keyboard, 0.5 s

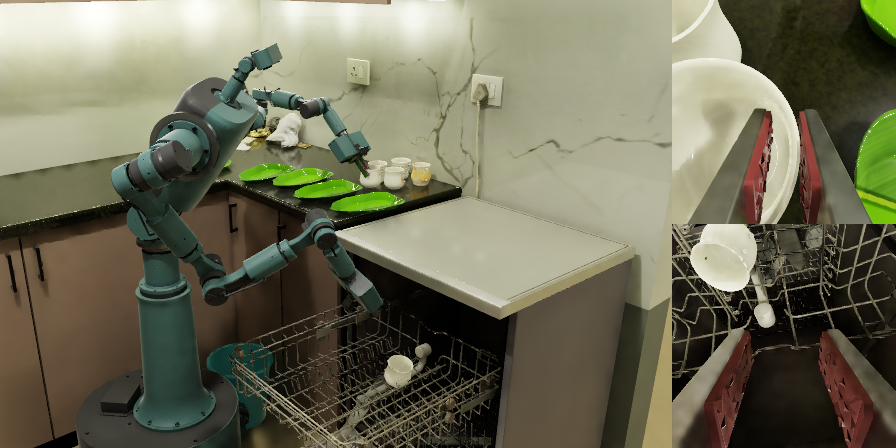R 90 790 1536, 41 83 38, -51 -14 85, 29. L 104 614 2186, 53 75 -39, -58 -1 -81, 10. Camera 671, 0 34 94, 100 0 0

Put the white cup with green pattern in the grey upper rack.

R> a73 r95 w58 i1 q19 l6 z5 L> a29 r51 s70 i1 e11 x10
